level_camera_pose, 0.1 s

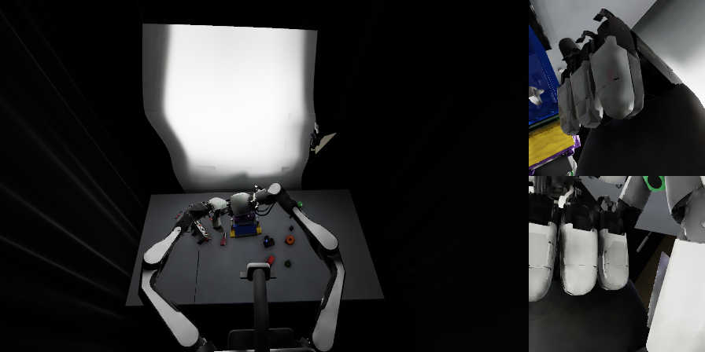R -71 987 566, -2 100 0, 99 2 13, 15, tips 32 94 73, 33 53 78, 25 75 10, 40 75 -2, 55 74 -17. L -170 1123 576, 70 59 -41, 39 16 91, 89, tips 27 -133 72, 31 -17 78, 16 -73 11, 30 -72 -4, 44 -72 -18. Camera 1192, 2 79 62, 100 -3 0
R482747392498600500599502513015t500500500i500500500m500500500r500500500l500500500 L457781394570559459539516591089t500500500i500500500m500500500r500500500l500500500

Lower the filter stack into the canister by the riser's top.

R483749391498600500599502514000 L457781394570559459539516591095
